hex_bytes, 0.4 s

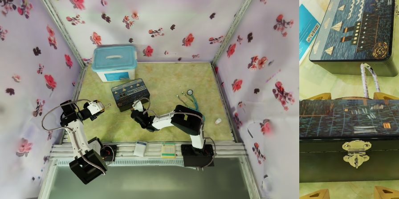R -92 884 440, -36 45 81, 91 -2 42, 31. L -291 764 395, 55 46 70, 54 44 -72, 29. Camera 950, 0 87 50, 100 0 0

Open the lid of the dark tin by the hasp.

8077FD7FD80080E7F1AD7800800800800800800CAD
